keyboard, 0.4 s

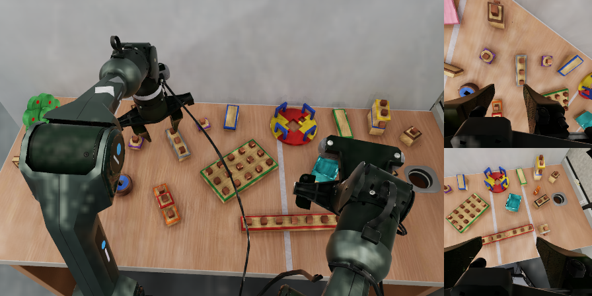R 203 554 286, 11 89 44, 97 0 -24, 100. L -136 616 489, 5 99 9, 92 -8 39, 54. Camera 712, 0 81 58, 100 0 0

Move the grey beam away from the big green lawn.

L> d17 f19 w10 k2 q1 j1 x1
